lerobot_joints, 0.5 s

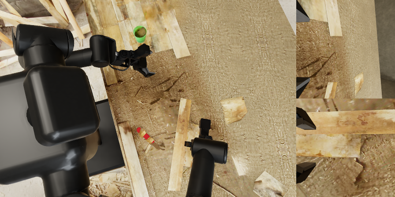R joints -73 -36 103 -82 -51 60 21, 439 -224 51, 0 1 -100, 90 -44 0, 72. L joints 32 16 2 -138 13 49 1, 353 233 149, 78 -12 -62, -16 -99 -1, 107. Camera 218 -114 1064, 6 19 -98, 96 -28 0
{"right_j1.pos": -72.8, "right_j2.pos": -35.7, "right_j3.pos": 103.5, "right_j4.pos": -81.8, "right_j5.pos": -51.4, "right_j6.pos": 59.5, "right_j7.pos": 20.6, "right_grip.pos": 67, "left_j1.pos": 31.6, "left_j2.pos": 15.7, "left_j3.pos": 2.2, "left_j4.pos": -137.6, "left_j5.pos": 12.8, "left_j6.pos": 48.6, "left_j7.pos": 0.7, "left_grip.pos": 100}

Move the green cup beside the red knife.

{"right_j1.pos": -72.9, "right_j2.pos": -35.7, "right_j3.pos": 103.5, "right_j4.pos": -81.8, "right_j5.pos": -51.4, "right_j6.pos": 59.5, "right_j7.pos": 20.6, "right_grip.pos": 67, "left_j1.pos": 16.1, "left_j2.pos": 28.0, "left_j3.pos": 16.3, "left_j4.pos": -134.5, "left_j5.pos": 27.8, "left_j6.pos": 84.1, "left_j7.pos": -5.9, "left_grip.pos": 100}
